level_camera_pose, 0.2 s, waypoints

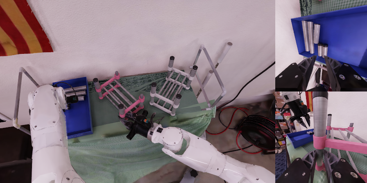R -72 772 303, -84 23 49, 52 5 85, 16. L -351 734 351, -25 89 37, 20 42 -89, 30. Camera 813, 0 87 50, 100 0 0
R482693326416523549552505585016 L412683338475589537520542411030

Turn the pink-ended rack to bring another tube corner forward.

R487693327410523536539505592000 L412683338474589537520542412029
